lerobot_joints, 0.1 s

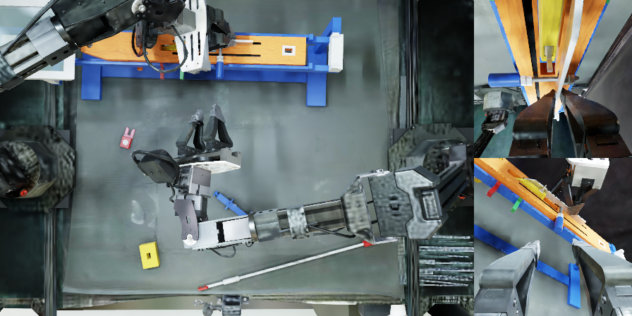R joints 11 41 -28 -74 101 65, 102 40 216, 98 -5 -22, 10 -76 64, 34. L joints 34 12 -5 -19 54 -142, 238 -2 204, 3 -54 -84, 100 5 1, 3. Camera 10 -13 839, 2 0 -100, 0 -100 0
{"right_j1.pos": 11.0, "right_j2.pos": 40.8, "right_j3.pos": -28.5, "right_j4.pos": -74.5, "right_j5.pos": 101.3, "right_j6.pos": 65.3, "right_grip.pos": 56, "left_j1.pos": 34.0, "left_j2.pos": 12.1, "left_j3.pos": -5.3, "left_j4.pos": -19.2, "left_j5.pos": 54.1, "left_j6.pos": -142.2, "left_grip.pos": 5}

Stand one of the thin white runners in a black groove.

{"right_j1.pos": 11.0, "right_j2.pos": 40.8, "right_j3.pos": -28.5, "right_j4.pos": -74.5, "right_j5.pos": 101.3, "right_j6.pos": 65.3, "right_grip.pos": 56, "left_j1.pos": 33.5, "left_j2.pos": 13.1, "left_j3.pos": -6.9, "left_j4.pos": -18.9, "left_j5.pos": 54.3, "left_j6.pos": -142.6, "left_grip.pos": 0}
